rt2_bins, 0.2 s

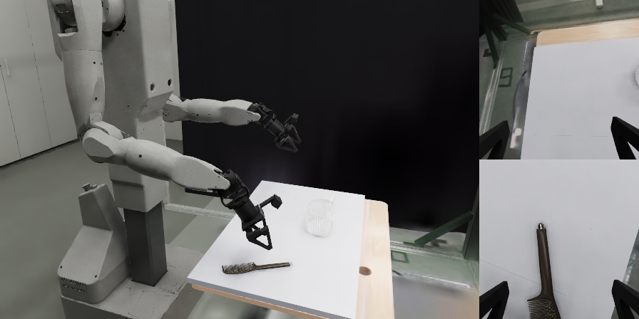R 612 -241 118, 53 15 -83, 37 -93 7, 89. L 591 307 249, 77 10 -63, 1 -99 -16, 90. Base. Camera 844 -1145 715, -31 89 -34, 94 33 0

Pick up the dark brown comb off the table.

0 120 131 98 129 154 144 2 128 128 128 128 128 128 2 128 128 128
